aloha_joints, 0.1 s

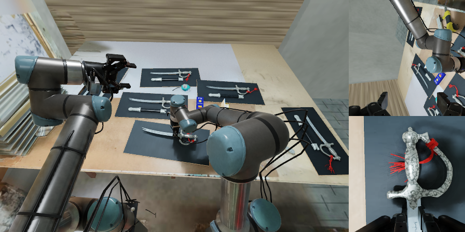R joints 112 -66 107 -131 -90 -59, 475 32 38, 0 0 -100, -99 15 0, 21. L joints 87 -115 112 -138 -139 -58, 405 212 546, 46 -79 -41, -21 36 -91, 82. Camera -114 61 956, 63 -2 -78, 0 -100 2
[1.510, -2.006, 1.950, -2.403, -2.430, -1.014, 0.93, 1.961, -1.159, 1.871, -2.285, -1.573, -1.028, 0.24]

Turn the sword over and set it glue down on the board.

[1.510, -2.006, 1.950, -2.403, -2.430, -1.014, 0.94, 1.960, -1.150, 1.876, -2.296, -1.573, -1.028, 0.00]
